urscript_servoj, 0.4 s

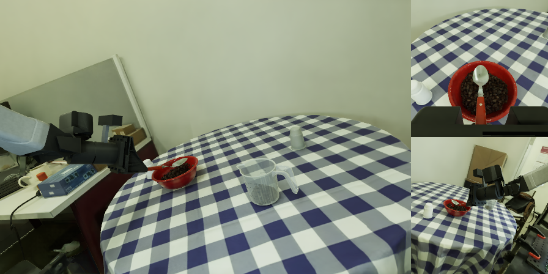R joints 23 111 65 11 28 20, 482 131 110, 85 -15 -51, -19 -98 -3, 15. Camera 127 -388 334, 77 56 -30, 49 -82 -29
servoj([0.3983, 1.9441, 1.1387, 0.1982, 0.4854, 0.3417])
rq_move(204)

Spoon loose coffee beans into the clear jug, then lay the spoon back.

servoj([0.4105, 2.0167, 1.1226, 0.2627, 0.5205, 0.3794])
rq_move(255)
